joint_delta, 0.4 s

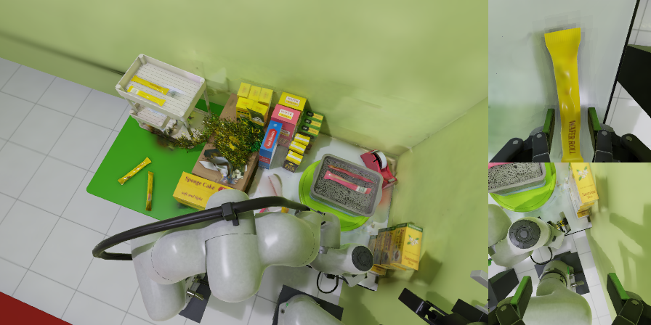R joints -14 -75 -10 -138 -9 79 -4, 149 -369 506, 25 -7 -97, -26 -96 0, 91. L joints -47 31 -19 -120 18 147 4, 224 -277 16, 0 2 -100, -99 -14 0, 44. Camera 107 26 1134, 33 12 -93, 34 -94 0

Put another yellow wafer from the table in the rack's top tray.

L491510512504505523489499
